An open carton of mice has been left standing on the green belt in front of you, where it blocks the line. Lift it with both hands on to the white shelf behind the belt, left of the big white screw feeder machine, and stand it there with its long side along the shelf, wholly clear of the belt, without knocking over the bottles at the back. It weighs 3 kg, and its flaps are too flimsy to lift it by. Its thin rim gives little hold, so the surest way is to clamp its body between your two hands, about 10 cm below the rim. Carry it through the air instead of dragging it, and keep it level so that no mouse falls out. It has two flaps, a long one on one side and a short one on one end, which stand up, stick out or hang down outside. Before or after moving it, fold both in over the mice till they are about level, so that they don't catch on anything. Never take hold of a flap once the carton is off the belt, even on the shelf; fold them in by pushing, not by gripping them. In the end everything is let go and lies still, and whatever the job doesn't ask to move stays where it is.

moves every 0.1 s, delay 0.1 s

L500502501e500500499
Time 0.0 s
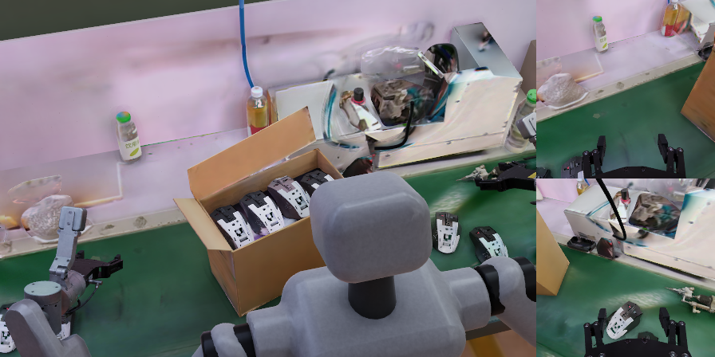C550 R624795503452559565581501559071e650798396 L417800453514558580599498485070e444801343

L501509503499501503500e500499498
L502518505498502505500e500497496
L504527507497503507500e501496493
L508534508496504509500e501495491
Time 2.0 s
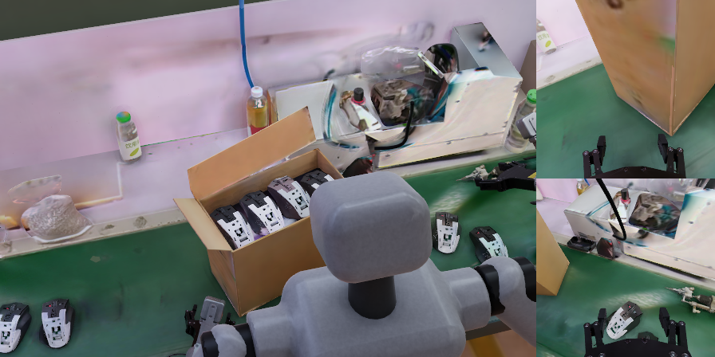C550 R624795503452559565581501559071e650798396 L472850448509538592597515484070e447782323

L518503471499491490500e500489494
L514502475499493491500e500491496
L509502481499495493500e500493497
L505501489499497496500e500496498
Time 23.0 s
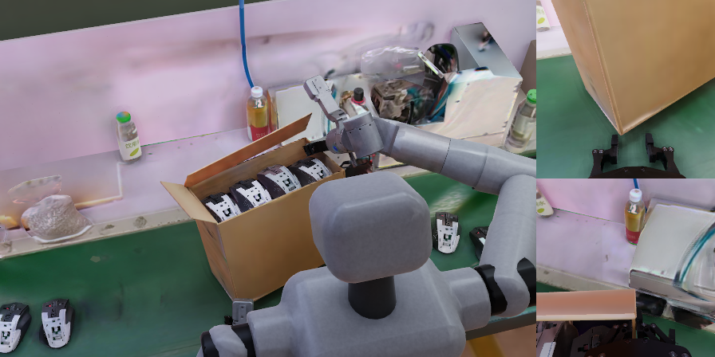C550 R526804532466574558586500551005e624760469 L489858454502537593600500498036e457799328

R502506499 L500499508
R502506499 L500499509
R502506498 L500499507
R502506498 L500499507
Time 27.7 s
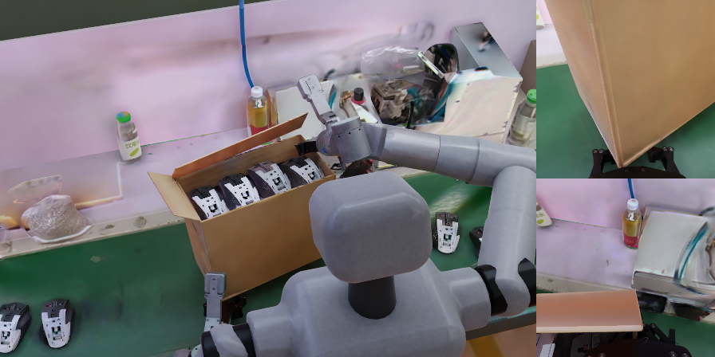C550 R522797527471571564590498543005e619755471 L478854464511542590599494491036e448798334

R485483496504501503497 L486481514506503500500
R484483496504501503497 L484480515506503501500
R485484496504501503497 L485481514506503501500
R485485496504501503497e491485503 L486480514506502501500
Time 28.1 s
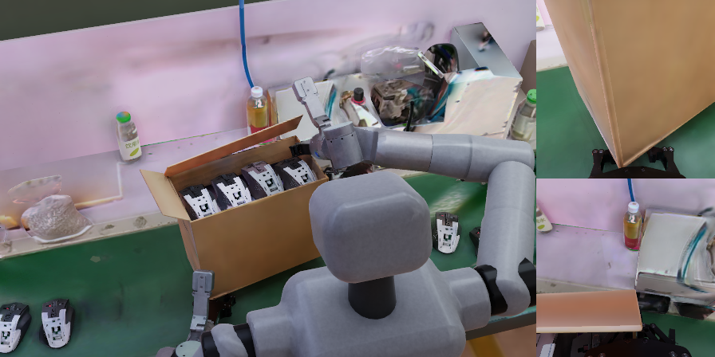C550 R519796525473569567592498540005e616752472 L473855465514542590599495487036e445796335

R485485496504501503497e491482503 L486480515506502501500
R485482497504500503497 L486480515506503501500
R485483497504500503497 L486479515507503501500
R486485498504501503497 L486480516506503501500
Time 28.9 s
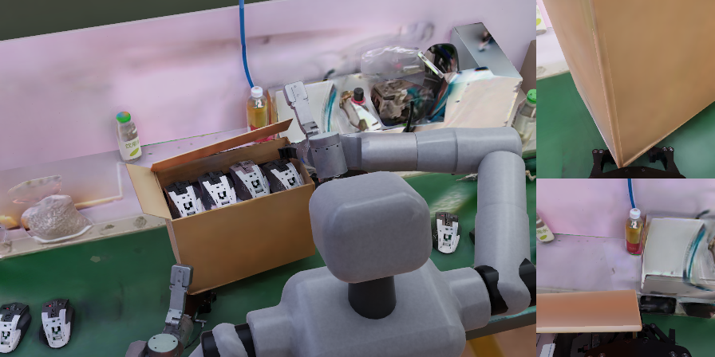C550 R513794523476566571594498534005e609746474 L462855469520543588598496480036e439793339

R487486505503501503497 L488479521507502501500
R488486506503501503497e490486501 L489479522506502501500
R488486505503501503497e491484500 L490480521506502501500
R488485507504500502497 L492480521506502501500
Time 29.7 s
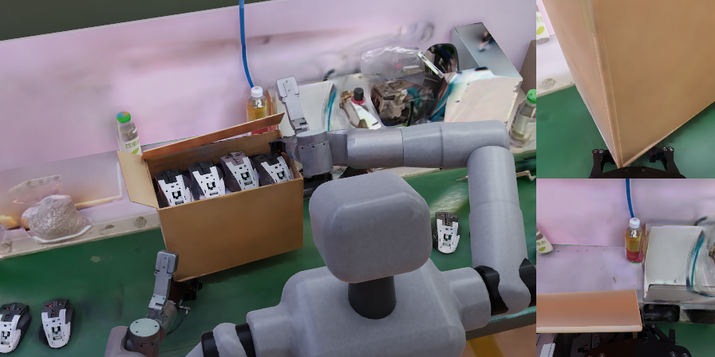C550 R509793528479563574596498529005e603742474 L454854477523542588597498476036e436795346

R490488513503500502497e493490500 L496482524505501500500
R491487514503499502497 L497481525506501500500
R491486514503499503497 L497479524506501500500
R491487514502500503497 L497480524506501500500
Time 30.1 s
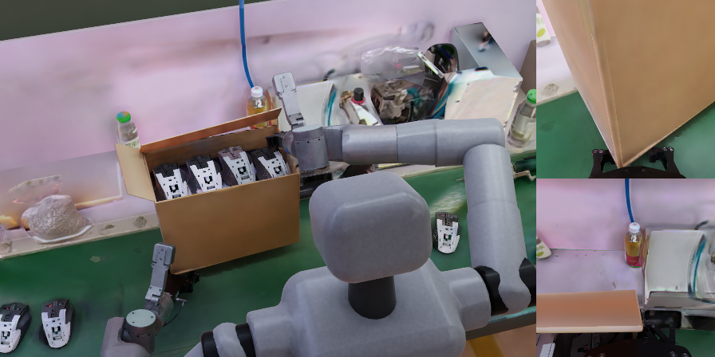C550 R508794532479563575596498528005e600741474 L452855483523542588597498475036e436798351

R491487514502500502497 L497480524506501500500
R491488514502499502497 L497481525506501500500
R492488513502499503497 L497481524505501500500
R492488513503500503497 L497481524505501501500
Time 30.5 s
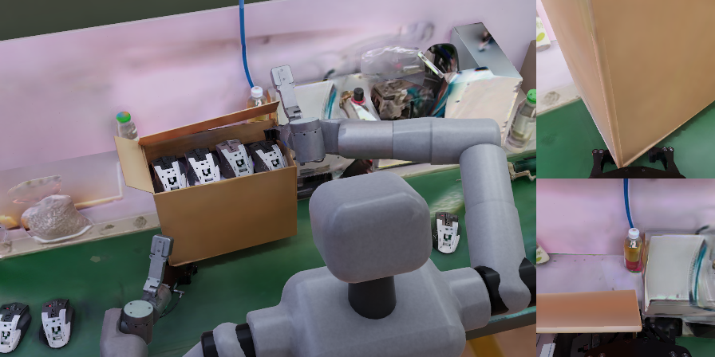C550 R507793537479563575596499528005e598741474 L451855488524542588597498474036e436800355

R491489514503500502497 L496480524506501501500
R491489514502499502497 L496480524506501500500
R492489514502500502497 L497480524506501500500
R492488514502500502497 L497479524506501500500
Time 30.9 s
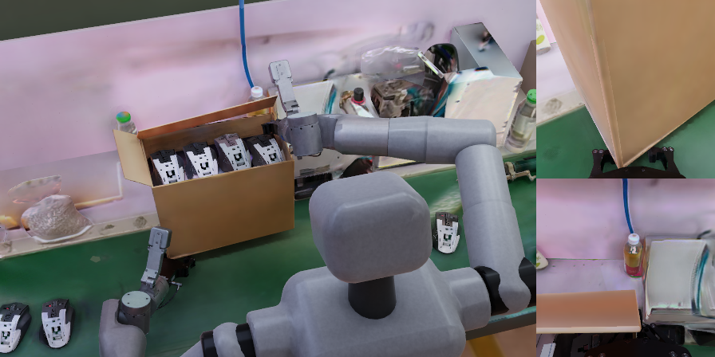C550 R505794542479562575596499527005e596741474 L449855494525542587596499473036e436802360

R491488514502499502497 L497480524505500500500
R492488514503500502497 L497479525505500500500
R492489513503500502497 L497479524506501500500
R492489513502499503497e494506500 L496479524506501500500
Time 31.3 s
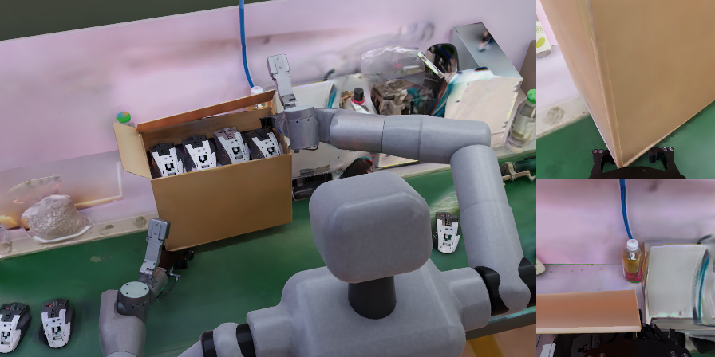C550 R504794547480562576596499527005e594742474 L448856499525542587596499473036e437804366

R492489515502500503497e494506500 L497479525506501500500
R492489515502500503497 L497478526506501500500
R491488513502500502497 L497479524506501500500
R492487513 L497479524506501500500
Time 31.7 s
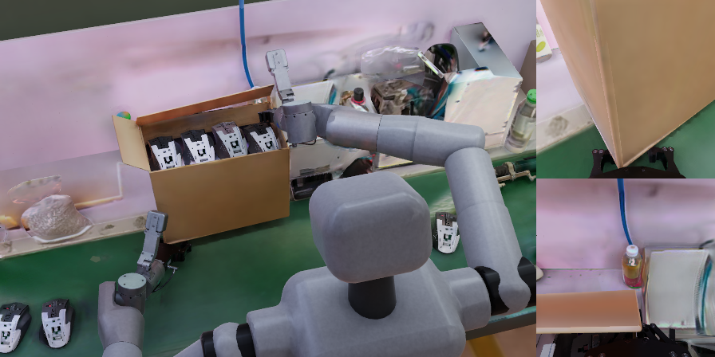C550 R503794552480562576597499526005e591744474 L446856505526542587596499472036e437805371

R491488513502500502497 L497479525506501500500
R492488514502500503497 L497478525506500500500
R492488514502500502497 L497478524506500500500
R492488514502500502497 L498478524506501500500
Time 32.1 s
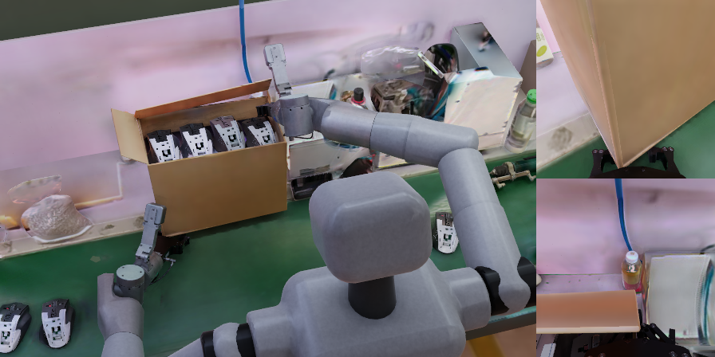C550 R502794557480562576597500525005e588745474 L445856510526542587596499472036e438806377

R491488514503499502497e490504499 L497479525506501500500
R492488514503500502496e490504499 L497478525506501500500
R493490513502501503497 L497477524506501500500
R493489514502500503497 L497477524506501500500
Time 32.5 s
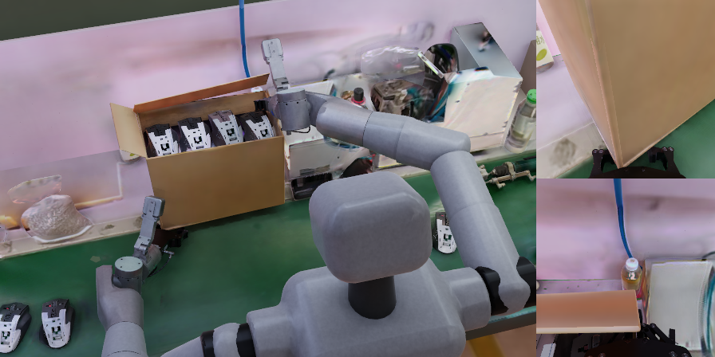C550 R501794562480561577597500525005e584747473 L443857516527543586596499471036e439807383

R492488515 L497477526506501500500
R493487515 L498477526506501500500
R493488513 L497477525506501500500
R492488513 L497477524506501500500
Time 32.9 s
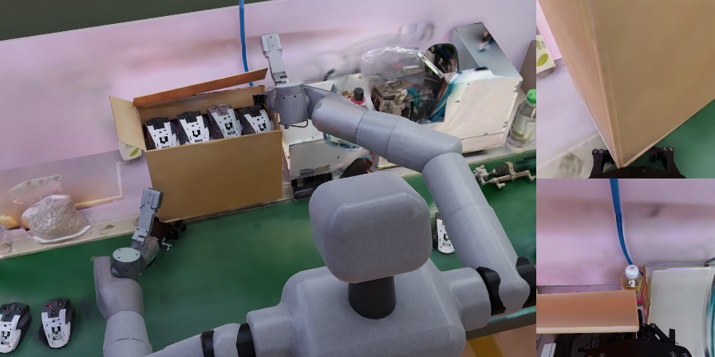C550 R500794567480561577597501525005e579747472 L442857521527543586595500470036e440806389

R492489514502501502496 L497478525506500500500
R492489514 L497478525506500500500
R493489513 L498477524506501500500
R495491513 L498479523507501500500
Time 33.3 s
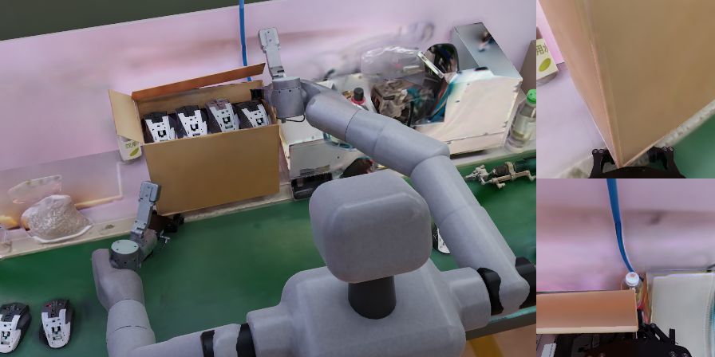C550 R499795572481561577597501524005e572748470 L440857527527543586595500470036e442805396

R496494513502500502496 L498480523507501500500
R496494509 L499481519506501500500
R498495506 L499482514505501500500
R499496504502500502496 L500482511506500500500
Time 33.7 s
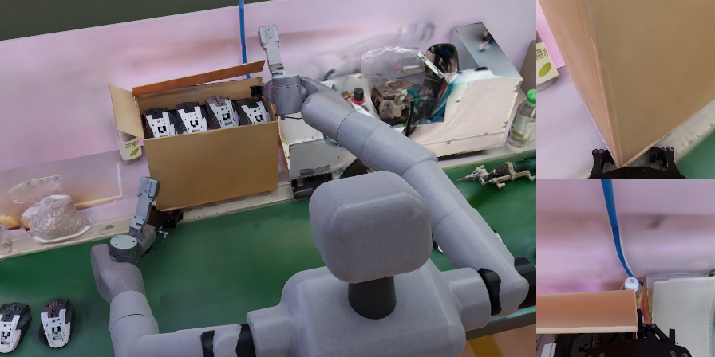C550 R499796576480561577597502523005e567750468 L439858531528542586595500469036e443804401

R500498504502500503496 L500483510506500501500
R501498504502500503496 L501485510506501501500
R500496503 L502485509505501500500
R499495503 L502487508504500500500
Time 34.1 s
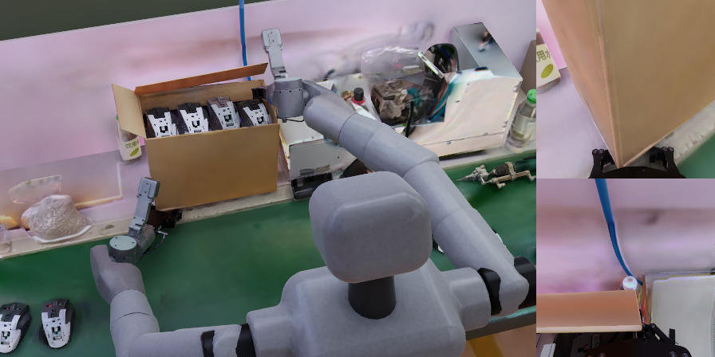C550 R500799576480560577597503523005e568751468 L439858531528541587595502469037e444804402

R498496503 L502488507504500500500
R498496502 L502489507504501500500
R498496502 L503491506504501500500
R498496502501499503497 L502492506504500500500
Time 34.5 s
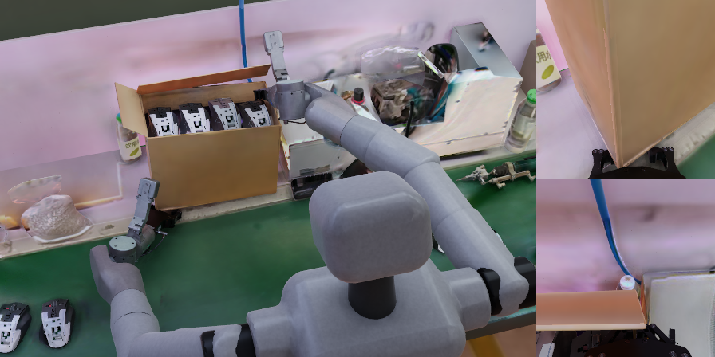C550 R501800577480560578597503523004e569752469 L438858532528540587595502469037e444804402

R498496502501499503497 L503493506503500501500
R497496501 L503493505
R496495501 L503494504
R496496501 L503495504
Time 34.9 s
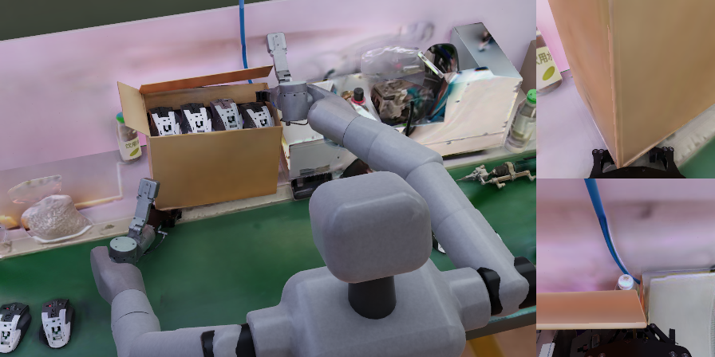C550 R502802577479560578597504523004e570752469 L438858532527539588595503469037e444804403

R497496501 L502496504
R497497500 L502497504
R497498500 L503497503
R498499500 L503498503
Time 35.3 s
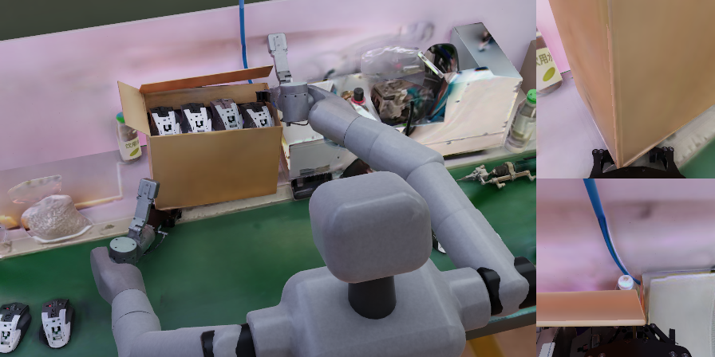C550 R502802577479559578597505523004e571753470 L438858532527538588595503469037e445804403

R499501500 L502499502
R499502500500499502497 L502500502
R500503500 L503501502
R500504500 L503501502
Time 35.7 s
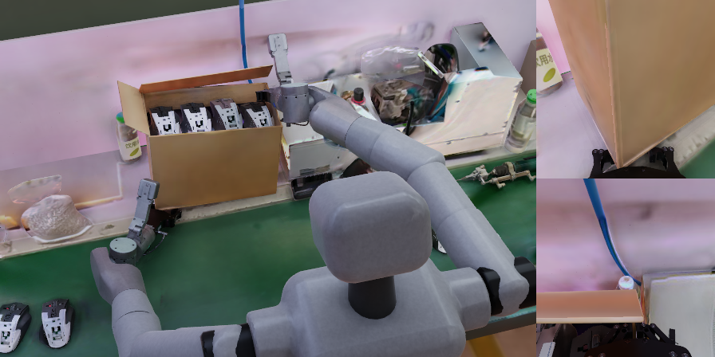C550 R502802578478558578597506523005e572753470 L438858532527538589595503469037e445804403

R500504500 L503501501
R500504500 L503501501
R501504499 L503501501
R501504499 L503501501
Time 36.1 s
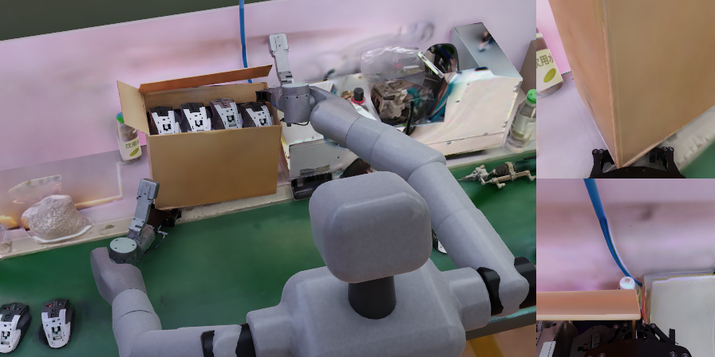C550 R501802578477558578597506524005e572753470 L438858533527537589595504469037e445804404

R500504499 L503501501
R500504499 L503501501
R501504499 L503501500
R501504499 L503501500
R501504499 L503501501
R501504499 L503501501
R501504499 L503501500
R501503499 L503501500
R501503499 L503501501
R501503499 L500501497
R502503499 L496501493
R502503500 L493501491
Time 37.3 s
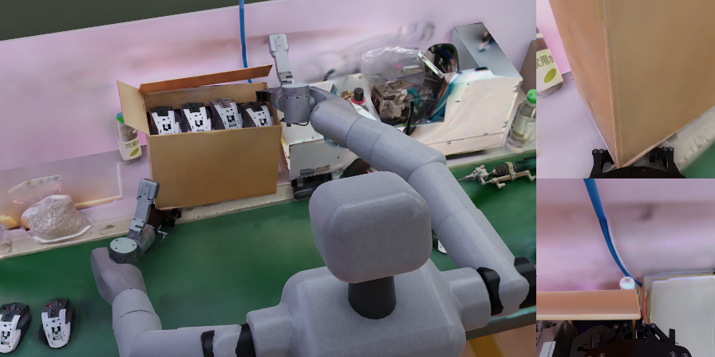C550 R501802578477558578597506524005e572753470 L438858532527537589595504469036e445804403

R503503500 L490501490
R503503500 L486501489
R504503500 L484501488
R505503501 L483501489
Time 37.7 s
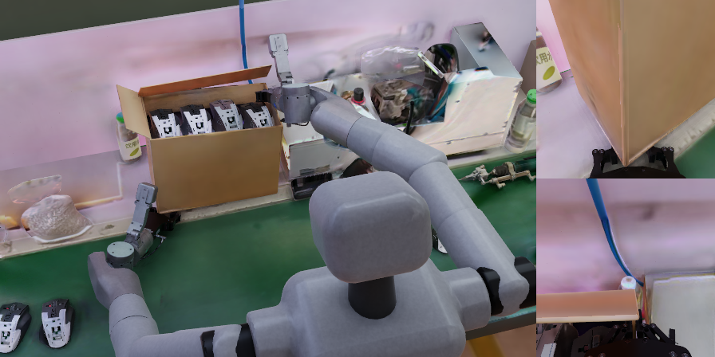C550 R501802577476558578597507525005e573753470 L438858529529537588595503468036e444805401

R506503501 L483501489
R502503499500501498496 L485499490
R499503497500501496496 L487497490500500501500
R496503496500501494496 L491493492
